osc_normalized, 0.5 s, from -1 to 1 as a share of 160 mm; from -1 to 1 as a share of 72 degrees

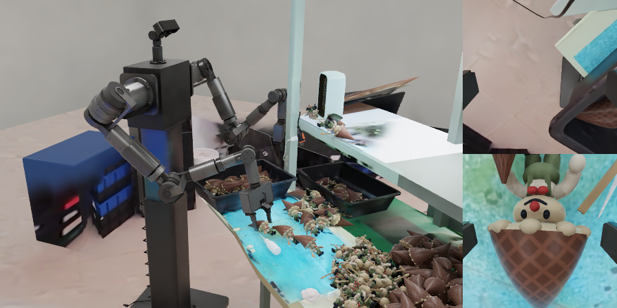R 523 -157 36, 25 -10 -96, -38 -93 0, 80. L 448 417 146, -2 0 -100, -1 -100 0, 80. Camera 938 -1679 910, -32 88 -34, 94 34 0

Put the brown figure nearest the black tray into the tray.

[0.016, -0.005, -0.043, 0.002, 0.004, -0.002, 0.50, 0.000, 0.000, 0.000, 0.000, 0.000, 0.000, -1.00]
